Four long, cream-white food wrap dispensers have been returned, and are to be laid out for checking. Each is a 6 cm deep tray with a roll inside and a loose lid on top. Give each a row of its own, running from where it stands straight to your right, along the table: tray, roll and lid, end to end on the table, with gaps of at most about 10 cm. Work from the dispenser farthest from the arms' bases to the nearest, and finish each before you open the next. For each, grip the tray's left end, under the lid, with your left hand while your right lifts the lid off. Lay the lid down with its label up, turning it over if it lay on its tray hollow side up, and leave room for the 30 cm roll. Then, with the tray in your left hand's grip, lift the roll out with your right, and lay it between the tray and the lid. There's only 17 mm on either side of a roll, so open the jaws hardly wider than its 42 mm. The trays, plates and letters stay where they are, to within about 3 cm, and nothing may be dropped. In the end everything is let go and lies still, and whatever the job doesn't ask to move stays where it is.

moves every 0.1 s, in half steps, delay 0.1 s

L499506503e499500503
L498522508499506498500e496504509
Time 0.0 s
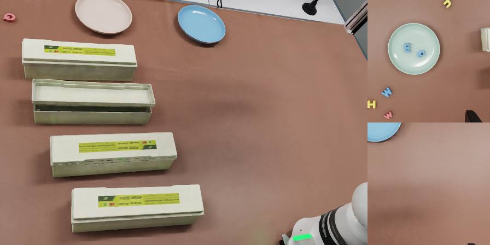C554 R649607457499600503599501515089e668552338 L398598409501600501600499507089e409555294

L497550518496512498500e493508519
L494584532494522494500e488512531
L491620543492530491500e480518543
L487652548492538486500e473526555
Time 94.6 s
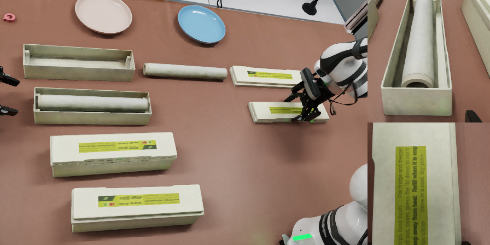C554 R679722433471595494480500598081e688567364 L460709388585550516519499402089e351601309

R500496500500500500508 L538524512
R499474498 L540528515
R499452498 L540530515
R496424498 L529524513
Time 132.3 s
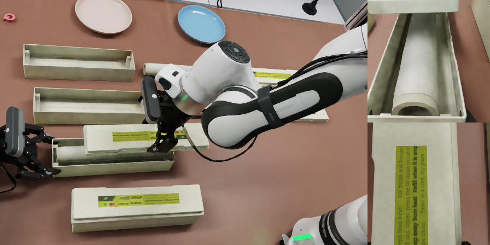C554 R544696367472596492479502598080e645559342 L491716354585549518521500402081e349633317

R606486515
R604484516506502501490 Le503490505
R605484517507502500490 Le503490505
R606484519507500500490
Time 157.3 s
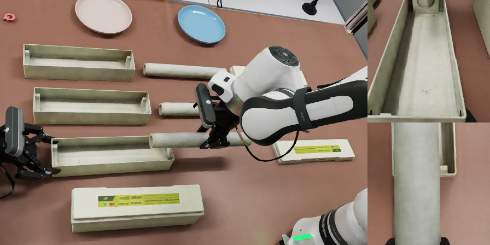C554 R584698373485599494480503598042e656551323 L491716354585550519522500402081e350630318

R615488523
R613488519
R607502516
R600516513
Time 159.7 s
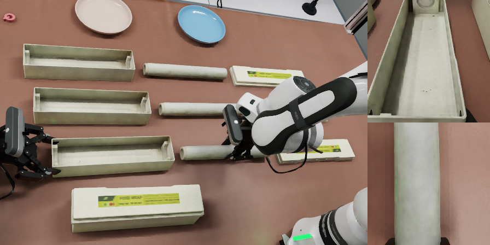C554 R610718378486599497481500598042e655555340 L491716354585550519521500402081e350630318

R502506503
R501506502
R500506500
hold
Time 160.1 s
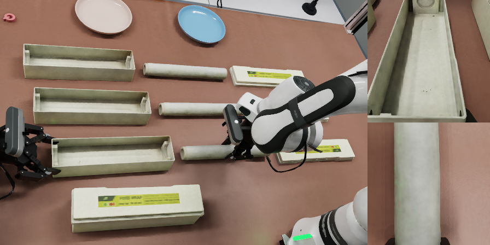C554 R611719379486599497480500598042e655555341 L491716354585550519521500402081e350630318

hold
hold
hold
hold
R502498499500500500540 L499500498498500501514
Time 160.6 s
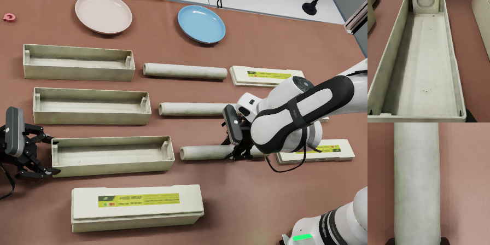C554 R611719379486599497480500598042e655555342 L491716354585550519521500402081e350630318

R502498499500500500540 L499500498498500501509
R502496499500500500540 L499500498500500500509
R502496499500500500540 L497500499501500502505
R502474499500500500527 L474486495
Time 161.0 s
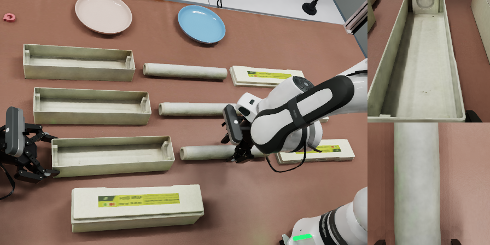C554 R611719379486599497480500598069e655555342 L491716354585549518521500402089e350630318

R499452498500500500513 L450472491
R500426496 L425460485
R500400493 L405452476
R497384488 L398452472
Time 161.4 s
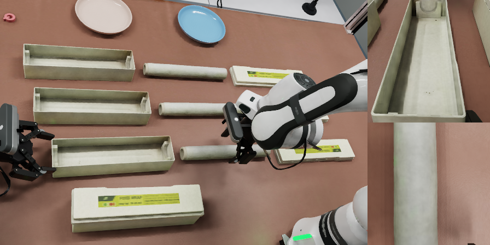C554 R610716379485599495480502598088e656554338 L487712354585549520523500403089e347626313

R493378481504500502500 L397456467
R482386467 L413464469499504506500
R470398452503502505500 L428470472499504506500
R458422436501504506500 L453482482499504506500
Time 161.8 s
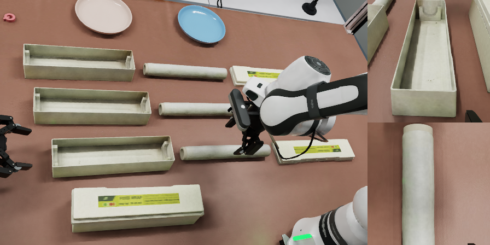C554 R607701379484599495479502598088e659550319 L474705351585548520523499403089e340615297

R450440427501506509500 L474492488
R444462422501506509500 L486498497
R440476419499506510500 L494500501
R438486419498508508500 L494500506
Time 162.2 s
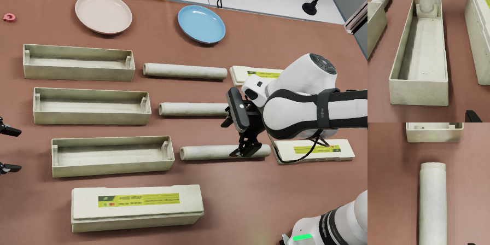C554 R598694371480598495478500598089e661550306 L471704349585550519523499403089e339609290

R437490421499508510500 L494500506
R434490428499508510500 L494500506
R430492428500508512500 L493502507
R428494429498508513500 L493502507
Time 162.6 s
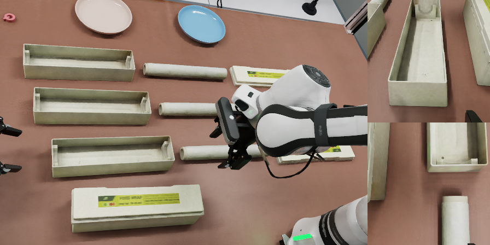C554 R588693361476597495479500598089e662550303 L471704349585550518522499402089e339608290

R422496428497508514500 L494502506
R420500427496508512500 L497500507
R419504426494508513500 L499500506
R416506425491508512500
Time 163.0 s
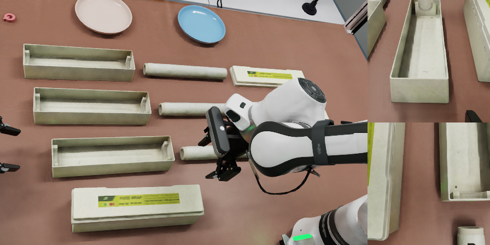C554 R579692352471596496480498598089e661550302 L470704349584551518521499402089e340607290

R416508425491508512500
R416508425491510512500
R418508424491510512500
R419510423491508512500
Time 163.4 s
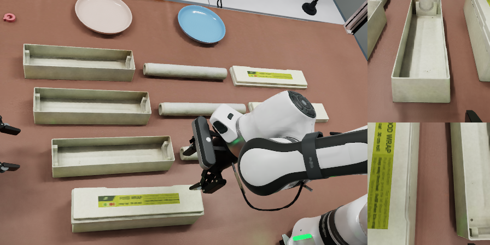C554 R567693343466594496481497598089e658550307 L470704349584551518521500402089e340607290

R425510429490508511500
R440508441491508508500
R449508449492508505500
R457506454492508505500
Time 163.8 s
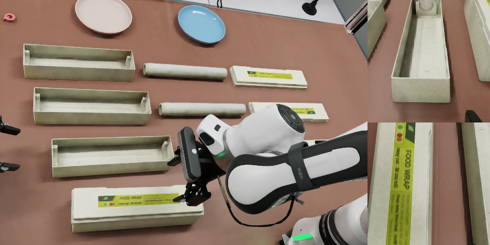C554 R558693335461592495482498598089e653551313 L470704349584551518521500402089e340607290

R462504458494506506500
R467504459496506505500
R476504465495506503500
R480504468495506503500
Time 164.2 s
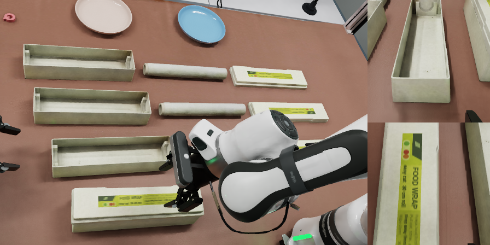C554 R553694331459591494483498598089e649552318 L470704349584551518521500402089e340607290

R481502469495506503500
R479500470495506503500
R480500468495506503500
R480502468495506503500
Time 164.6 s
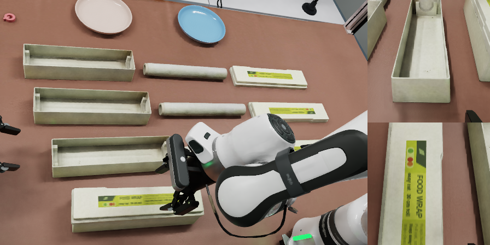C554 R551694330458591494483498598089e648553320 L470704349584551518521500402089e340607290

R485502472496506500500
R490502476496506500500
R495502480
R496502486
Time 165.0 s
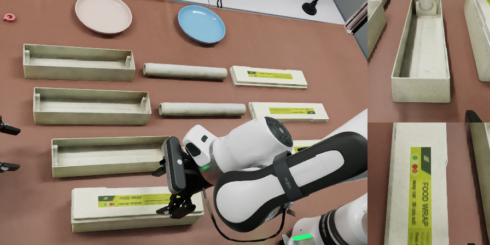C554 R549694328457590494484499599089e646553321 L470704349584551518521500402089e340607290

R497502488
R497502488
R497502488
R497500492
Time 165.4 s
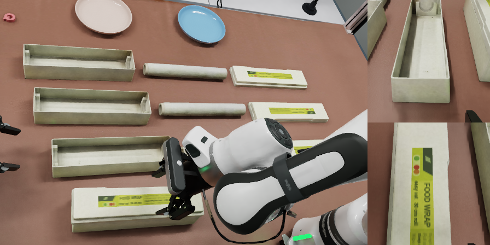C554 R549694327457590494485499599089e646553321 L470704349584551518521499402089e340607290

R500500496
hold
hold
hold
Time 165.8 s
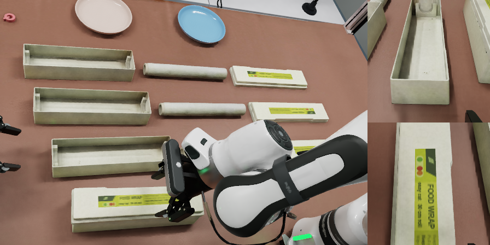C554 R548694326457590494485500599089e646553321 L470704349585550518521499402089e339607290

hold
hold
hold
hold
L500500500e500502500
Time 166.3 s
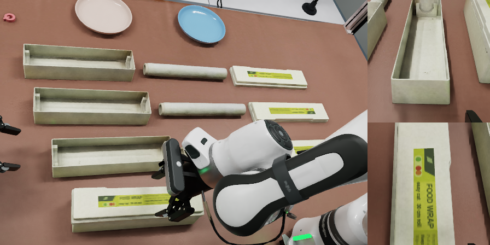C554 R549694326457590494486500599089e646553321 L470704349585550518522499402089e339608290

L503496501e500502500
L507492500501500497500e499504503
L514488500498502497500e500504504
L521482499e501504509
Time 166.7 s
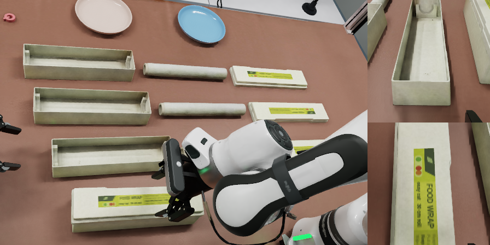C554 R549694326457590494486500599089e646553321 L470703350585550518521500402089e339608290

L529476498497504495500e502506511
L537472496496506493500e502506515
L540474489494510494500e504508518
L545474486494512494500e505508523
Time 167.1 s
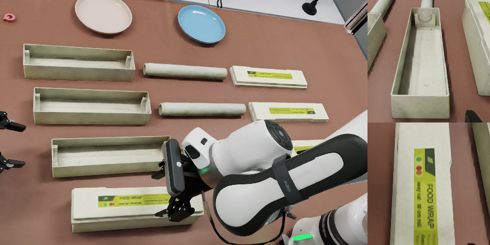C554 R549694326457590494486500599089e646553321 L474699350586547517520500402089e339609290

L549474484492512495500e506510529
L549476481492512495500e508512532
L552476477491514496500e509512534
L552478470492514498500e508514535
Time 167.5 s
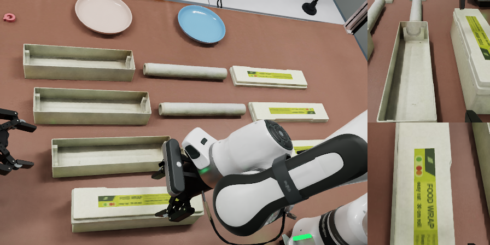C554 R549694326457590494486500599089e646553321 L481693347589544511514497401089e339610292

L552480466490516499500e509516534
L550484459489514502500e510516536
L548490456489516505500e510516536
L545494451490514506500e512516538
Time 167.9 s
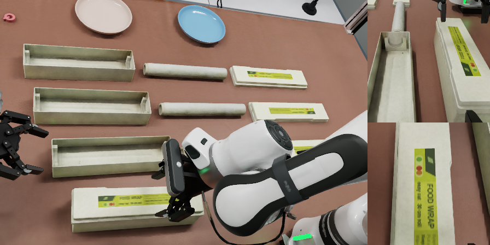C554 R549694326457590494485500599089e646553321 L488689341590544503507493400089e340612295

L541502449491514508500e512518538
L537508446492512510500e512518538
L535514446491512512500e512518538
L530520446492510514500e513518537
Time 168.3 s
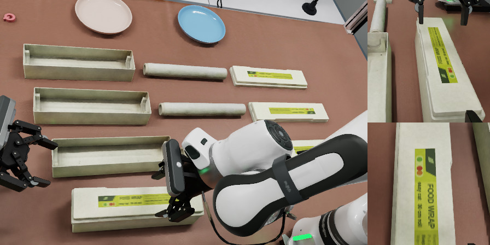C554 R548694326457590494485500599089e646553321 L492688334588547497502491400089e340614298

L526526451493508516500e513518537
L523530453496504517500e513518537
L518536456496502517500e513518537
L515540460498500515500e515518535
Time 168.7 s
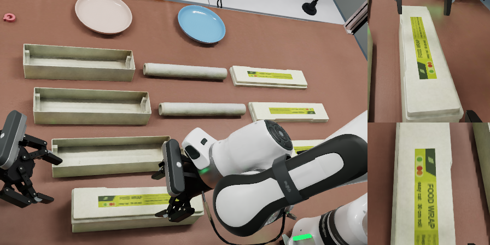C554 R548694326457590494485500599089e646553321 L495691326584554494499490401089e341617302

L512542467501498516500e515518535
L511544472501496516500e514518534
L510544478502496515500e516518533
L508544483503494512500e516518533
